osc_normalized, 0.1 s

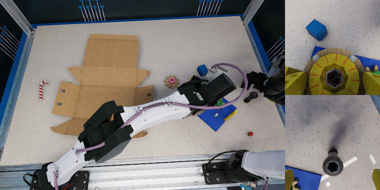R 267 -442 90, 21 -14 -97, -55 -84 0, 92. L 304 -250 92, 62 -43 -65, -58 -81 -2, 66. Camera -1 6 696, 42 -1 -91, -5 -100 -1

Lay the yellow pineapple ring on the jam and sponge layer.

[0.000, 0.000, 0.000, 0.000, 0.000, 0.000, -1.00, -0.010, 0.006, 0.007, 0.015, 0.013, -0.013, -0.78]
